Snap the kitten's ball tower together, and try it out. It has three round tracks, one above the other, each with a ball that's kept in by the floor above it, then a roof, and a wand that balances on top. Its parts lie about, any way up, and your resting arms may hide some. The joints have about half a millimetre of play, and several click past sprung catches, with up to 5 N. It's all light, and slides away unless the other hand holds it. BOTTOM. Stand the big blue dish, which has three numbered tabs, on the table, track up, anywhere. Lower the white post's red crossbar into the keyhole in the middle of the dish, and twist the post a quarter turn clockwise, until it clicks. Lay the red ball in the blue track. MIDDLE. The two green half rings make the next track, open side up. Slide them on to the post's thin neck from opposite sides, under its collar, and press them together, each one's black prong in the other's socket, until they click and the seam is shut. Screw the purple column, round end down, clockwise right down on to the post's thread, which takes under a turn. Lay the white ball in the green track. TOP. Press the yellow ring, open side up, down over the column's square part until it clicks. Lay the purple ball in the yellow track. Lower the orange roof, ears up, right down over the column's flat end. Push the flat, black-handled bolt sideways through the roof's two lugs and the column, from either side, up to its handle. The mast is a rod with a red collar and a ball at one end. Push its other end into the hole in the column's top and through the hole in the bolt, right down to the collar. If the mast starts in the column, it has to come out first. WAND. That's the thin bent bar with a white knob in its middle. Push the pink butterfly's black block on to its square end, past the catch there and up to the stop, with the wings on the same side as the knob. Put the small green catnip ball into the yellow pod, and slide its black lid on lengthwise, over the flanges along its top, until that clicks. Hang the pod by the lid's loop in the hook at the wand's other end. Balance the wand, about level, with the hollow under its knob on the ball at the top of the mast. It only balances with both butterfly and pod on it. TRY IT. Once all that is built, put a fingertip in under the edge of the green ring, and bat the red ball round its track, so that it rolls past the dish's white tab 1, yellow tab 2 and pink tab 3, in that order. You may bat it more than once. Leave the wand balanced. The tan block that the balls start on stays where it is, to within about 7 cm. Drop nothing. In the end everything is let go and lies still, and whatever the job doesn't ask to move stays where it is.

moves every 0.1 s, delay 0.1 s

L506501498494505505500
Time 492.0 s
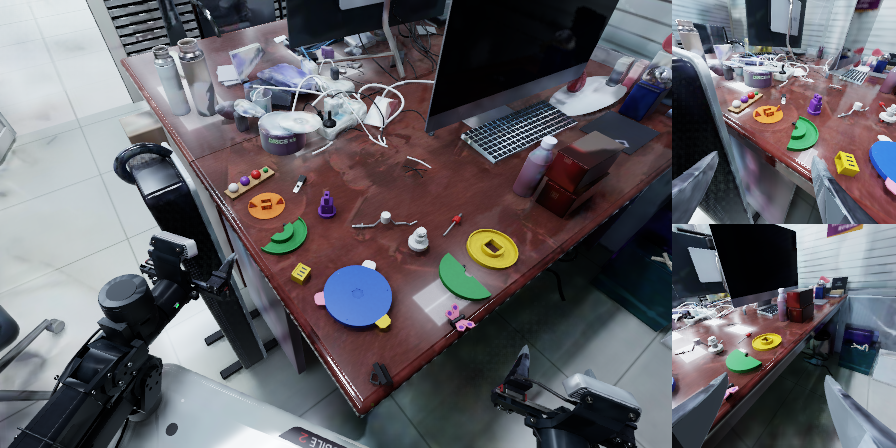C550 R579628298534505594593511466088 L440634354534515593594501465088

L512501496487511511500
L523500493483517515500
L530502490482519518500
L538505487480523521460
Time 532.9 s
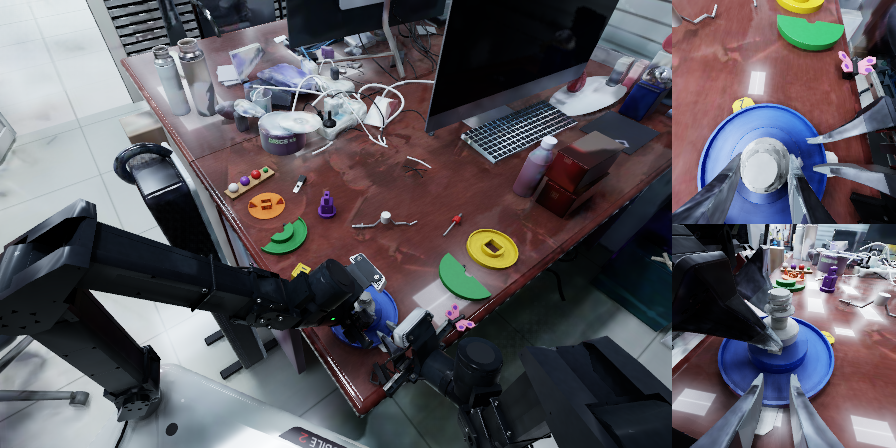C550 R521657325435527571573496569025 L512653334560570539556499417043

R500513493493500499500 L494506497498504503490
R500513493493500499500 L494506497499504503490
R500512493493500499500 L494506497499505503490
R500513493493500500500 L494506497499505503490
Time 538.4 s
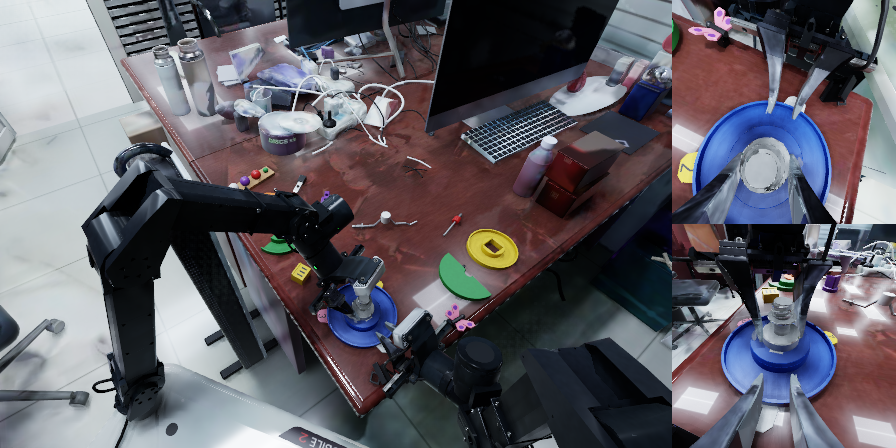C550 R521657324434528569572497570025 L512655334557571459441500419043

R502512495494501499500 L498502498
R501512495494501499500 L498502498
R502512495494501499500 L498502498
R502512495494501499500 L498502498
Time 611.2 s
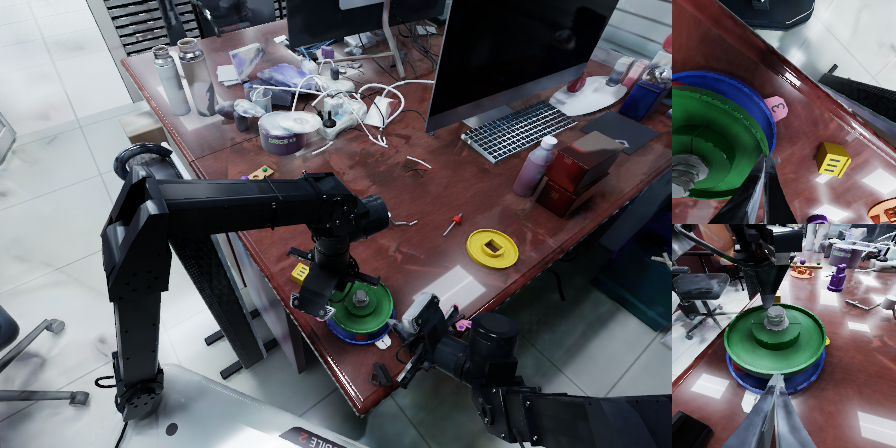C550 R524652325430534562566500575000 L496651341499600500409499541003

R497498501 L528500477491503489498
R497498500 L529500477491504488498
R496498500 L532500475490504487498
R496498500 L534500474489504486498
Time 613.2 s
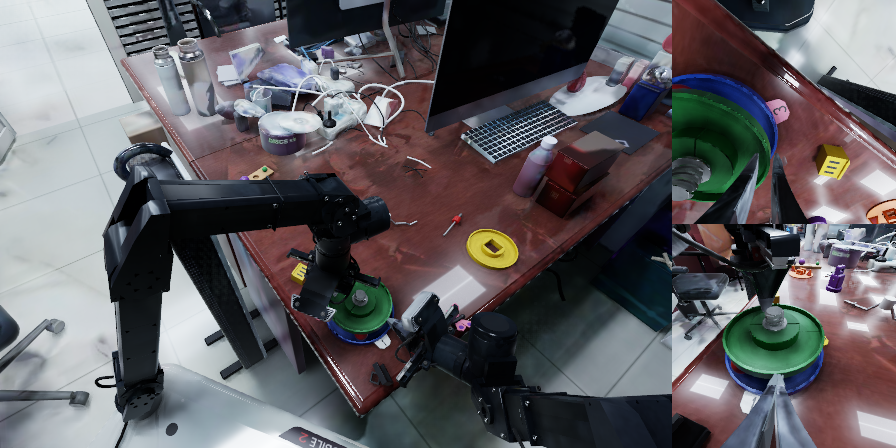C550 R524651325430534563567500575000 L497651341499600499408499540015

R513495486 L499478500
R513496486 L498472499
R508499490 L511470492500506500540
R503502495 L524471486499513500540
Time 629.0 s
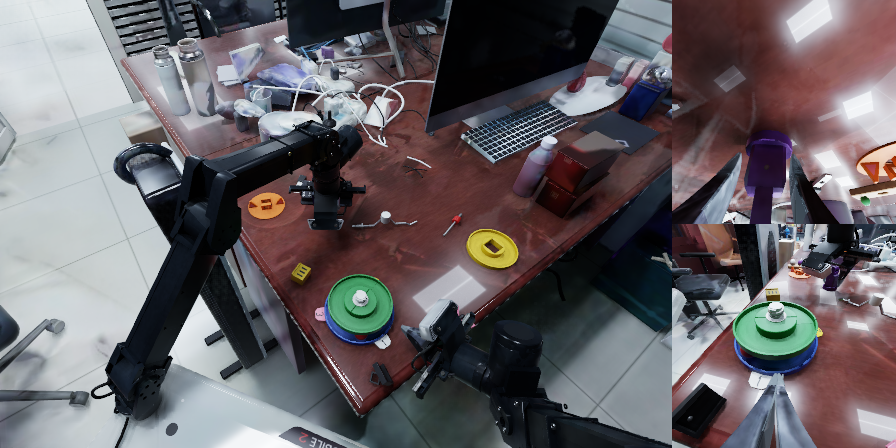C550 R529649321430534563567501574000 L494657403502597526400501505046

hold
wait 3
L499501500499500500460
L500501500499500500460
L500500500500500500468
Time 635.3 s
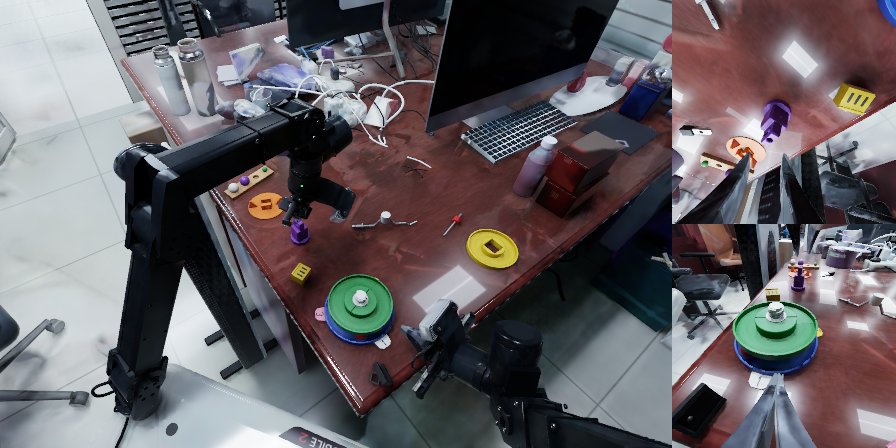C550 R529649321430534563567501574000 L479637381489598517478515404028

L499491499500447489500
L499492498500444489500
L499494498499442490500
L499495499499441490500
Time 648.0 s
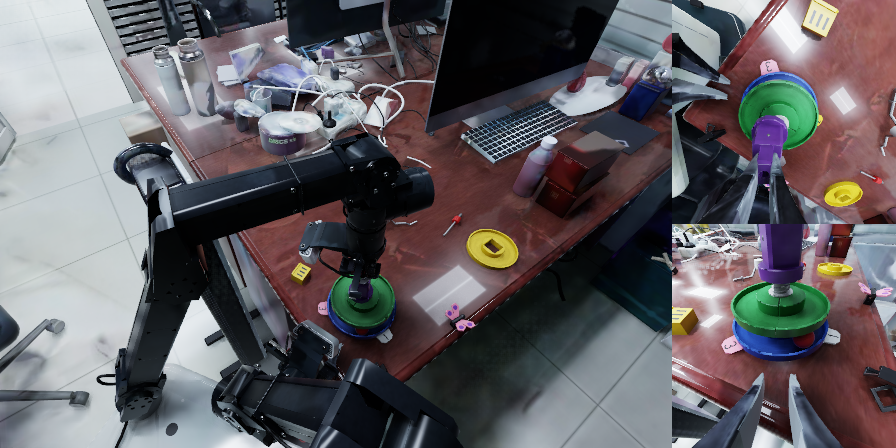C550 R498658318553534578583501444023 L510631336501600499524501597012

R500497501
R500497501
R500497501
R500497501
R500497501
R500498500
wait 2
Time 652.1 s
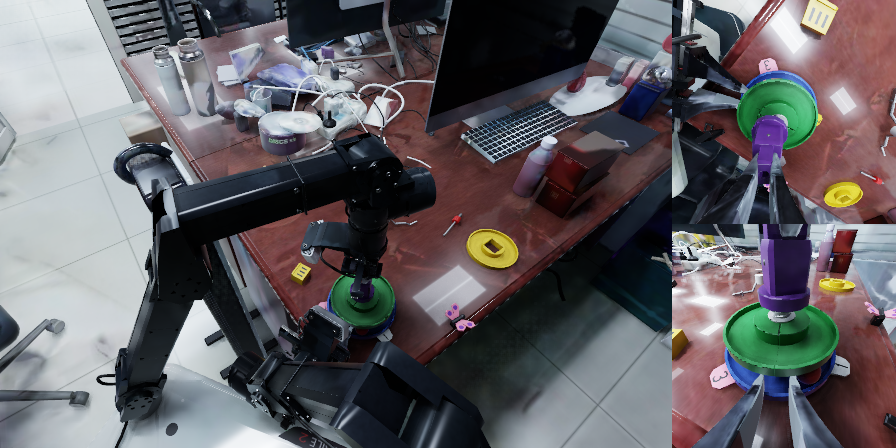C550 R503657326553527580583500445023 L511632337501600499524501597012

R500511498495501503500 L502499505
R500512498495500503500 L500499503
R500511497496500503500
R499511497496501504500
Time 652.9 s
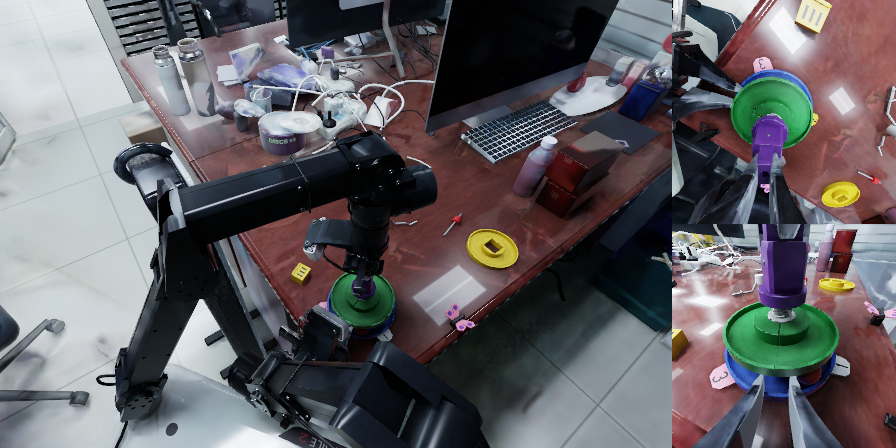C550 R503657326553527580583500445023 L511632338500600500524500597012

R500512497495500503500
R499512497495500503500
R500511497495501503500
R500511497495501503500
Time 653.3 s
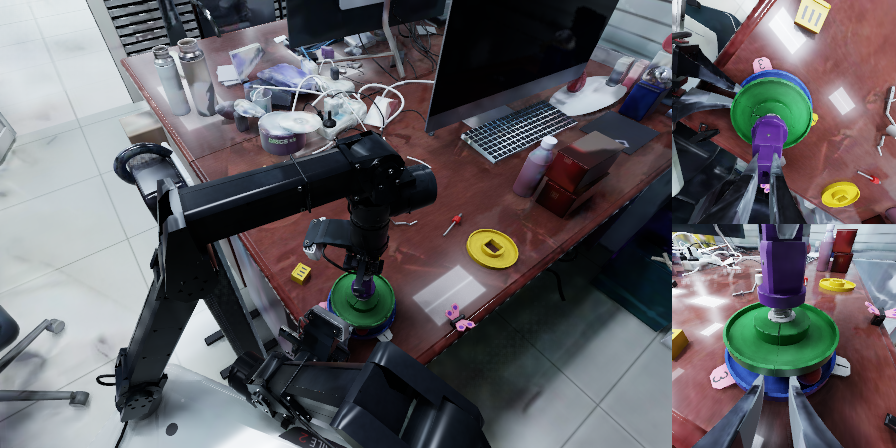C550 R503657326553527580583500445023 L511632338500600500524500597012

R500511497495501503500
R500511497495501503500
R500511497495500503500
R500511497496500503500
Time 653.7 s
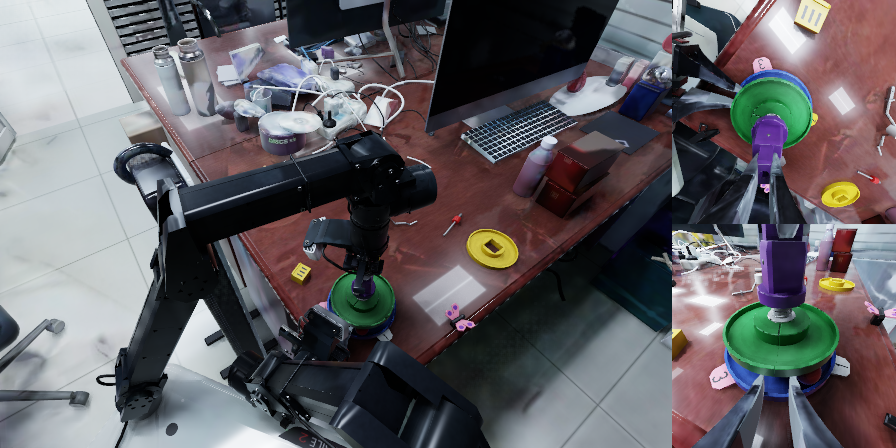C550 R503657326553527580583500445023 L511632338500600500524500597012

R500512497495500503500
R500512497495501504500
R500511497495501504500
R500511497495501504500 L500503500
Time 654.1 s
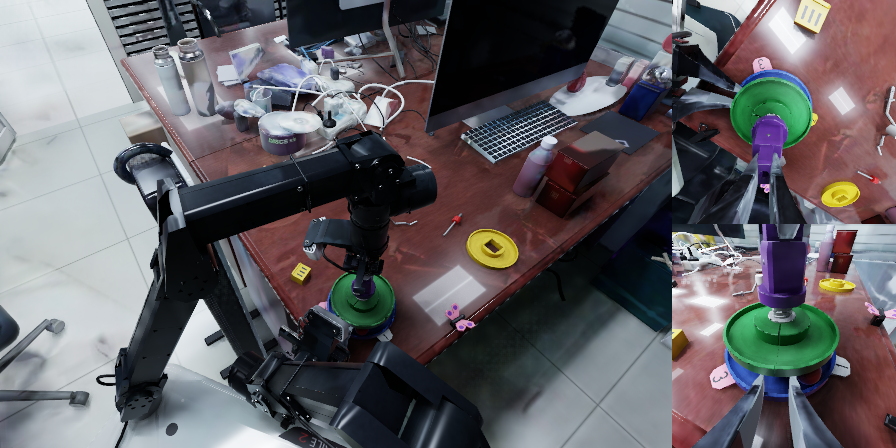C550 R503657326553526580583500445023 L511632338500600500524500597012

R500512497495501503500 L501506500
R500512497495501503500 L501506500501500500490
R500511497495500503500 L501506500
R500511497495500503500 L501509501
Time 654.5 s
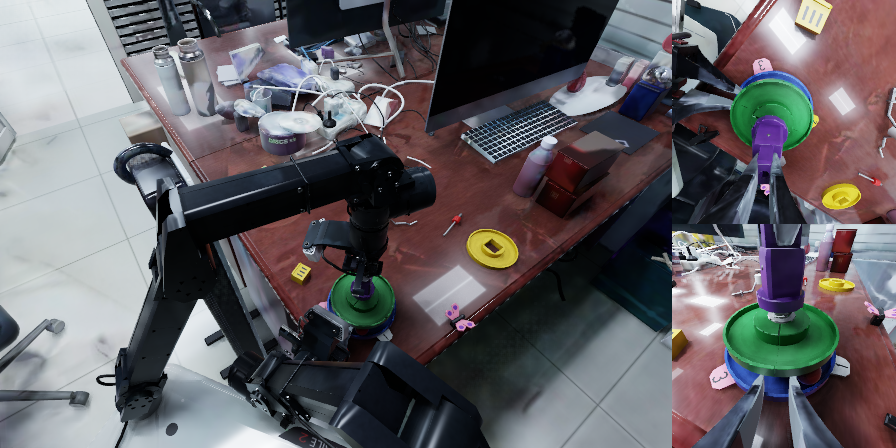C550 R503657326553527580583500445023 L511633338501600500524500597012

R500512497495501504500 L502509501
R500512497495501504500 L500500500
R500511497495501504500
R500511497495500503500
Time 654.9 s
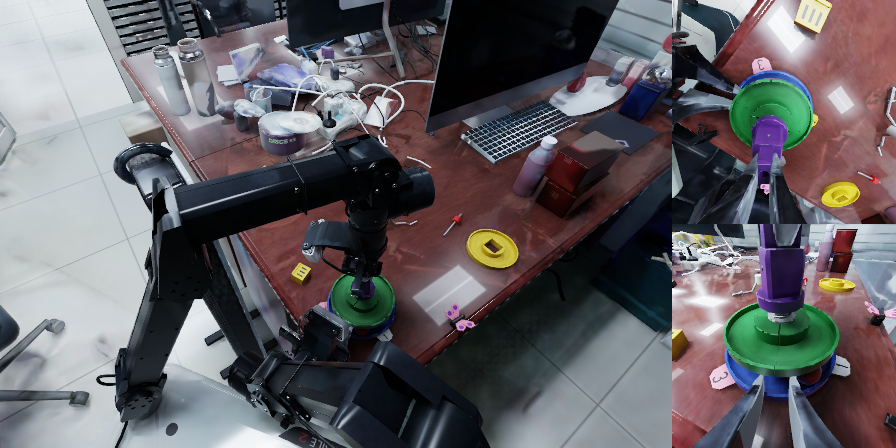C550 R503657326553527580583500445023 L511633338501600501524499597012

R500512497495500503500 L500502499
R500511497495501503500 L501500499
R500511497495501504500 L502498499
R500511497495501504500 L501498499
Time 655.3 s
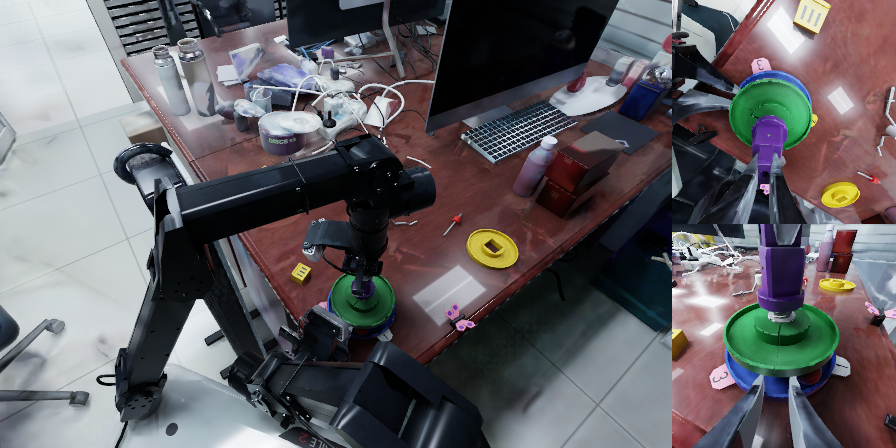C550 R503657326553527580583500445023 L511632338501600501524499597012

R500512497495500503500
R500512497495500503500
R500511497495501503500
R500512497495501504500
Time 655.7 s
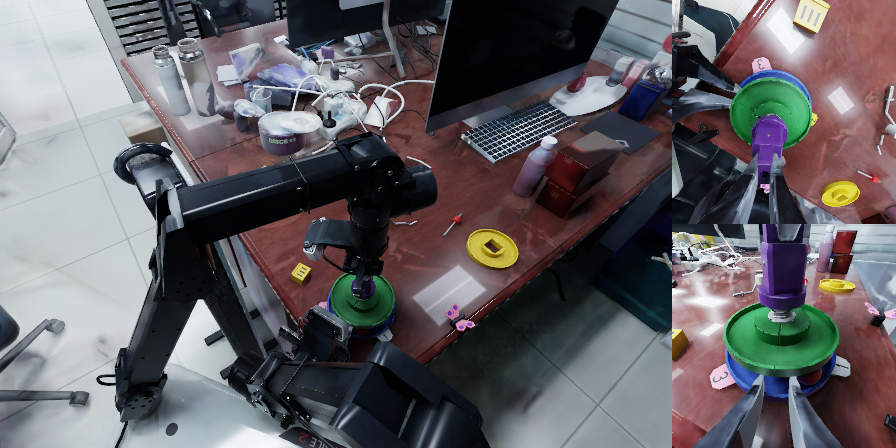C550 R503657326553526580583500445023 L511632338501600501525499597012

R500511497495501504500
R500511497495500503500
R500512497495500503500
R500512497495501504500
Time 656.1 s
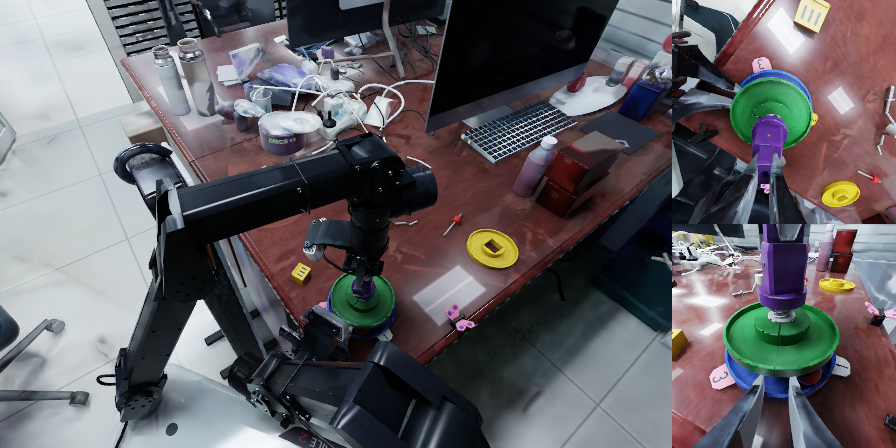C550 R503657326553526580583500445023 L511632338500600501525499597012

R500511497495501504500 L500500501499500500490
R500511497495501504500 L500502501
R500511497495501503500 L500505500
R500512497495501503500 L500506500
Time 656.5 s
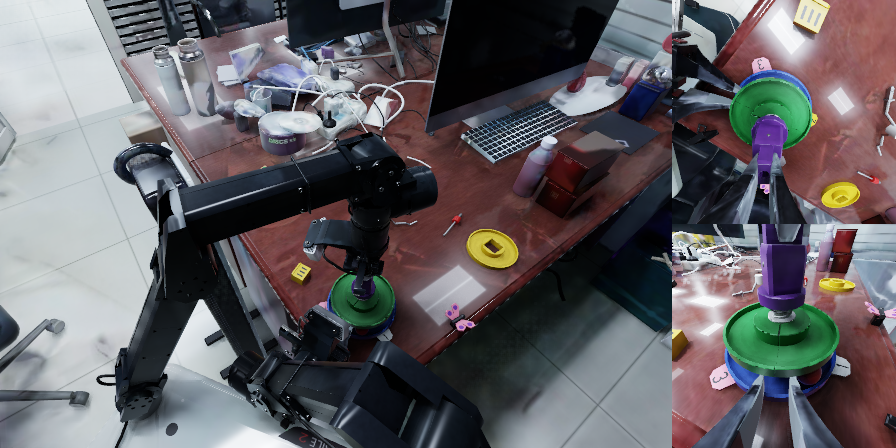C550 R503657326553527580583500445023 L511633338500600500524500597012

R500511497495500503500 L501506500
R500511497495500503500 L500500500
R500511497495500504500
R500512497495501504500
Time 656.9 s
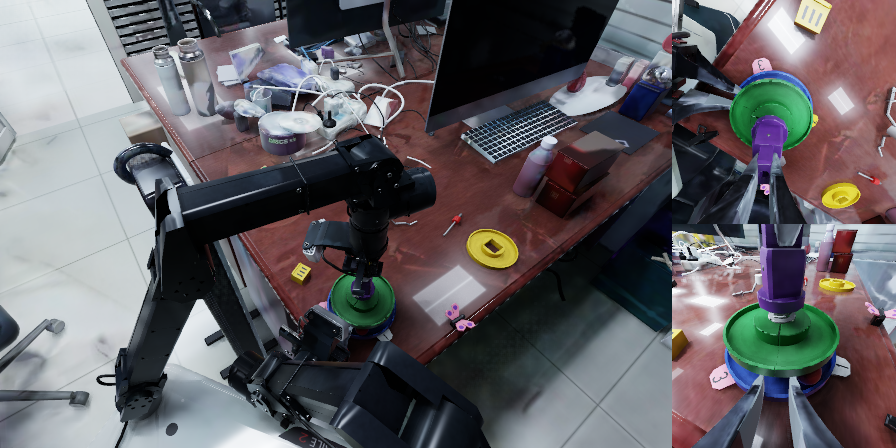C550 R503657326553527580583500445023 L511633338500600501524499597012

R500512497495501503500
R500511497495501503500 L500498500
R500511497495500503500 L500495500
R500511497495500503500 L500496500
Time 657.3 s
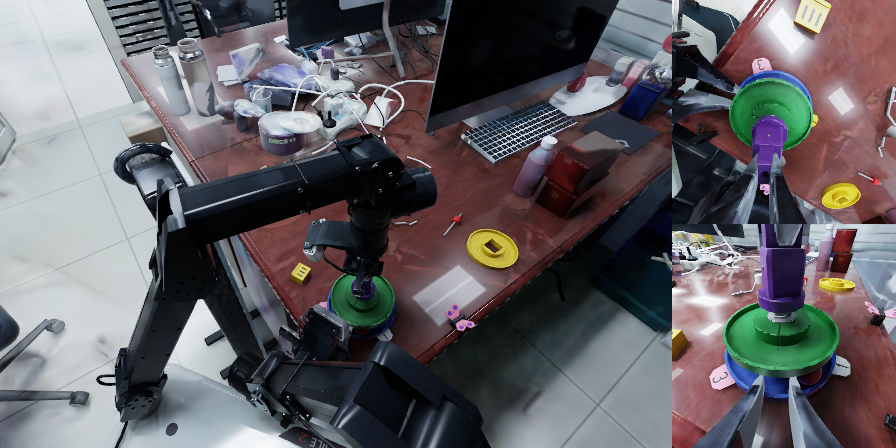C550 R503657326553527580583500445023 L511632338500600500524499597012

R500512497495501503500
R500512497495501503500
R500511497495501503500
R500511497495500504500
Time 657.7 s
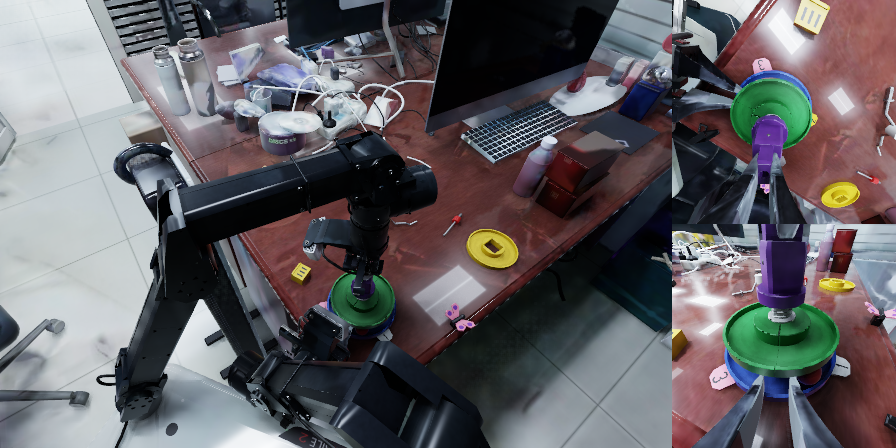C550 R503657326554527580583500445023 L511632338500600500524500597012

R500511497495500504500
R500512497495500503500
R500512497495501503500
R500511497495501503500
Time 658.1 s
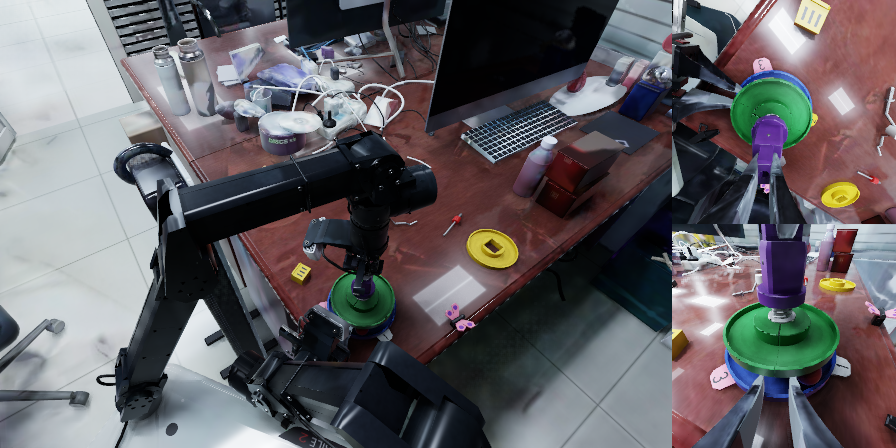C550 R503657326553527580583500445023 L511632338500600500524500597012

R500511497495501503500
R500511497495501503500 L501500501501501500490
R500511497495500503500 L501503501
R500511497496500503500 L500505500
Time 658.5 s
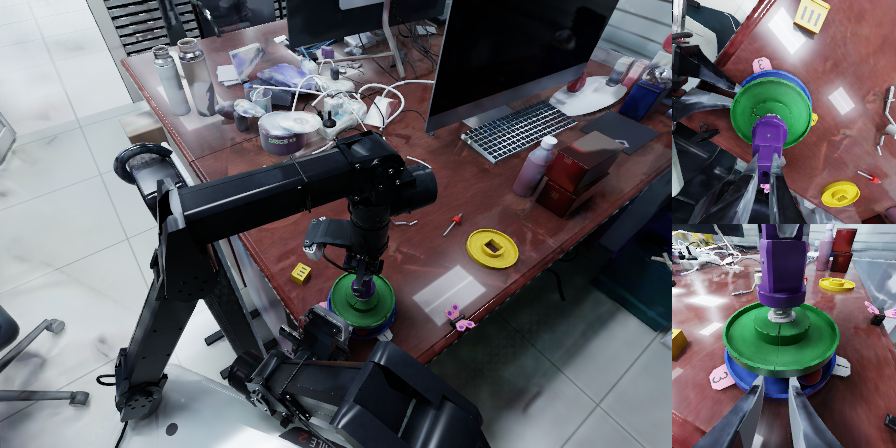C550 R503657326553527580583500445023 L511632338500600500525500597012

R500512497495500503500 L500507500
R500511497495501503500 L501505500
R500512497495501504500 L500504500
R500511497495501504500 L500504500
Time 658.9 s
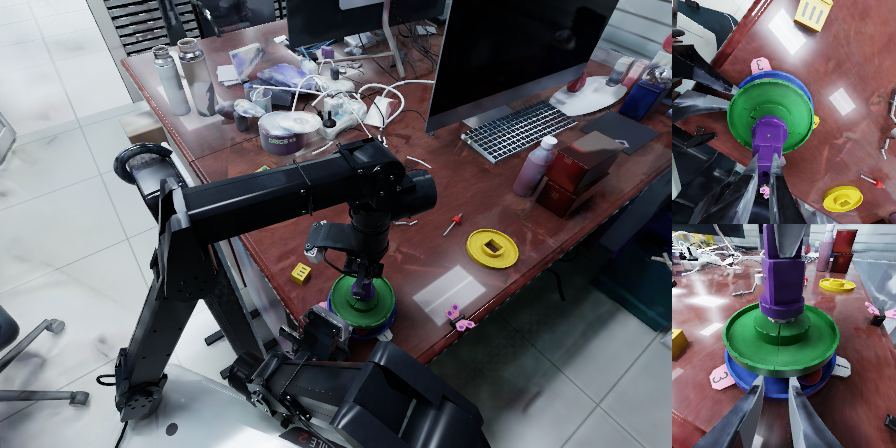C550 R503657326553527580583500445023 L511635338500600500525500597012

R500511497495500503500 L500502500
R500512497495500503500
R500512497495501503500
R500512497495501504500
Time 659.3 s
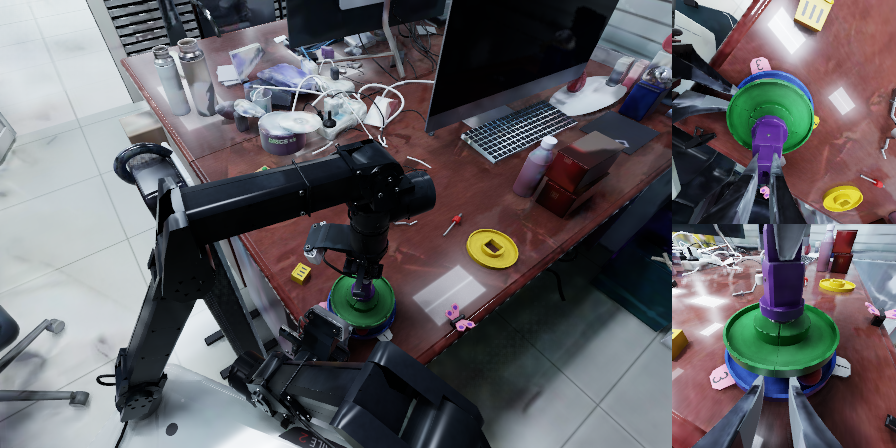C550 R503657326553527580583500445023 L511635338500600500525500597012

R500511497495501504500
R500511497495500504500
R500512497495500504500 L500500500
R500512497495501503500
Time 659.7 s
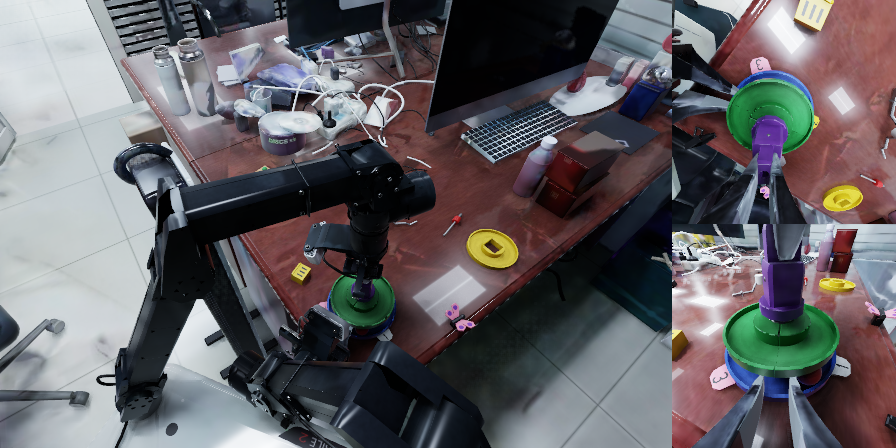C550 R503657326553527580583500445023 L511635338500600500525499597012

R500512497495501503500
R500511497495501503500
R500511497495500503500 L500500500500518500490
R500511497495500503500 L500501500501536501490
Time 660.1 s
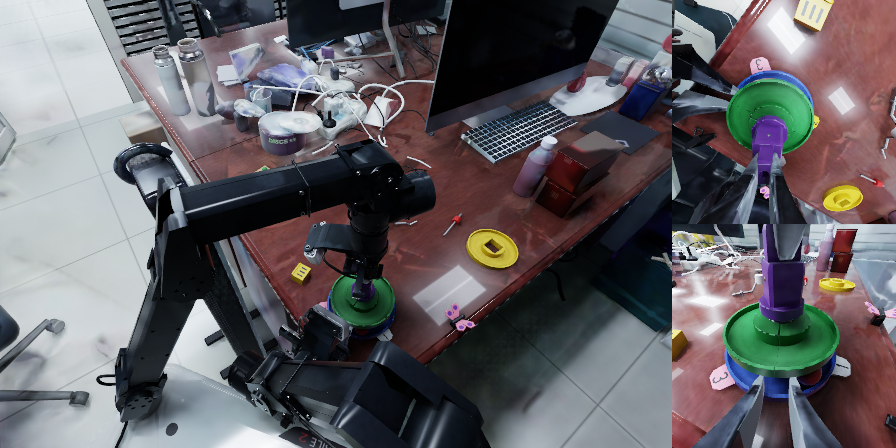C550 R503657326553527580583500445023 L511635338500600501531499595012

R500512497495501503500 L500502500501547501490
R500512497495501504500 L500503500501550501490
R500511497495501504500 L500505501501551501490
R500511497495500504500 L500504501501552500490
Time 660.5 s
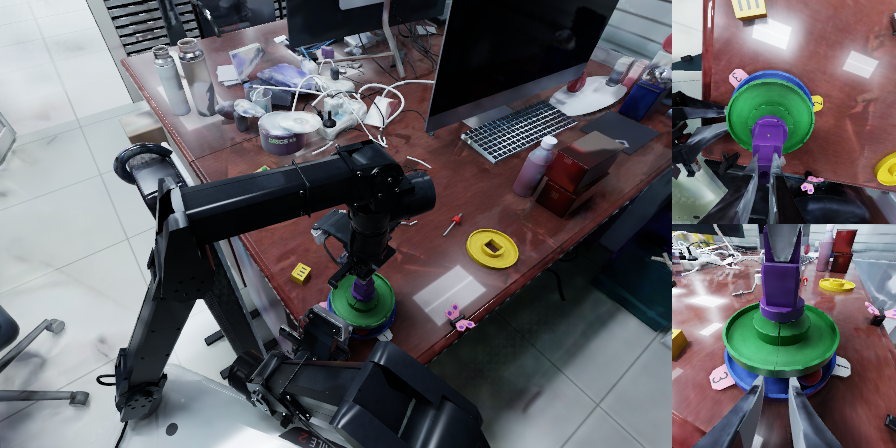C550 R503657326553527580583500445023 L511635338500600501579499561012

R500512497495500504500 L500503501501552500490
R500512497495501503500 L501503501501551501490
R500512497495501503500 L501502501501551501490
R500511497495501503500 L500502501501551501490
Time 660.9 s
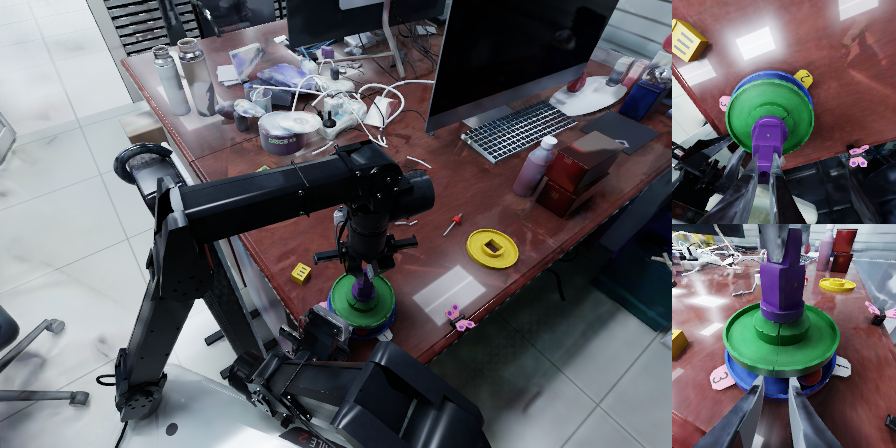C550 R503657326553527580583500445023 L511635338501600501600499502012

R500511497495500503500 L500502501501551501490
R500511497495500503500 L501502501501551501490
R500512497495500503500 L501502501501552501490
R500512497495501504500 L501502501501552501490
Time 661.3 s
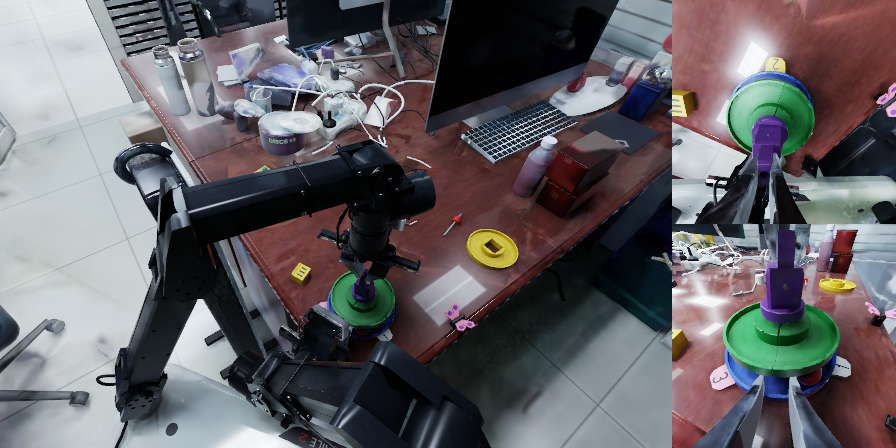C550 R503657326553526580583500445023 L511636338501600501582499443012

R500512497495501504500 L501501501501551501490
R500512496495501504500 L501501500501551500490
R500511497495501503500 L501501500501552500490
R500511497495500503500 L502501500501552500490
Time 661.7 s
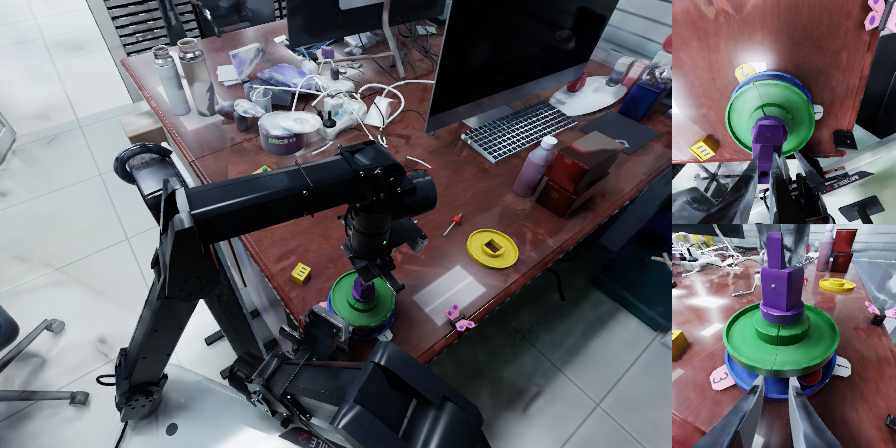C550 R503657326553527580583500444023 L511636338501600501532500405012

R500511497495500503500 L502501500501551500490
R500512497495500503500 L502501500501551500490
R500512497495501503500 L502501500501552500490
R500512497495501503500 L502503500501552500490
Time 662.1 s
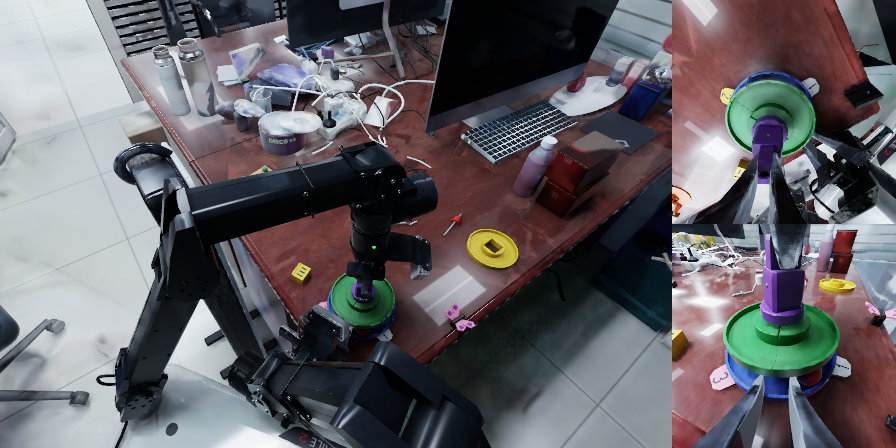C550 R503657326553526580583500445023 L511636338501600501470501405012

R500511496495501503500 L501503499501552500490
R500511496495500504500 L501502499501552500490
R500511497495500503500 L502502499500533500490
R500512497494500503500 L502502499500515500490
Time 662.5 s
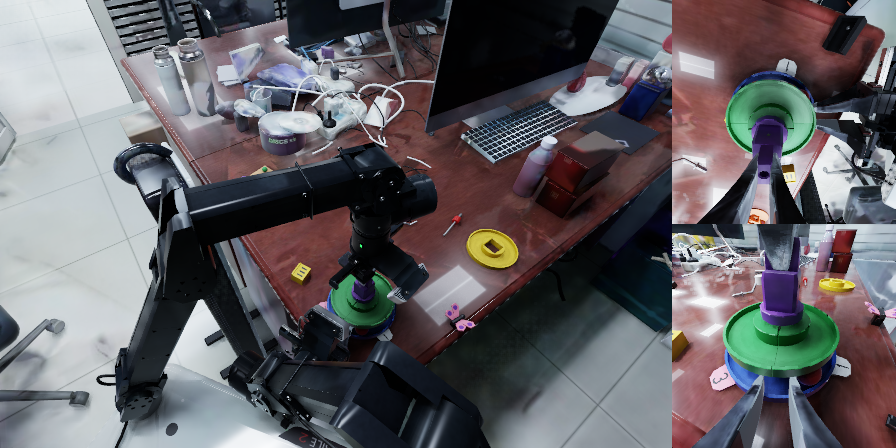C550 R503657326553526580583501445023 L511636338502600501423502437012

R500512497494501503500 L501502499499504500490
R500512497495501503500 L501502499
R500511496495501503500 L500500500500500500490
R500511496495500503500
